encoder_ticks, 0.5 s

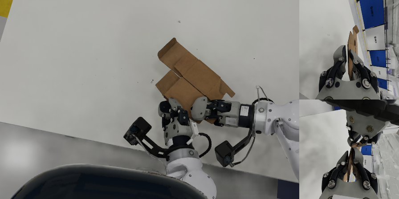R joints -49 -47 43 -74 -138 -1 -64, 396 -107 153, 5 96 -28, 26 26 93, 9. L joints 65 -100 -25 -79 -22 33 80, 408 -45 160, 89 25 -37, 44 -36 82, 7. Camera 213 -16 1065, 21 3 -98, 13 -99 0
1485,1512,2534,1211,477,2033,1323,9,2789,907,1763,1151,1794,2418,2957,7

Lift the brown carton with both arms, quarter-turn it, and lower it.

1508,1385,2490,1468,428,2177,1266,0,2786,860,1756,1393,1849,2244,2900,0
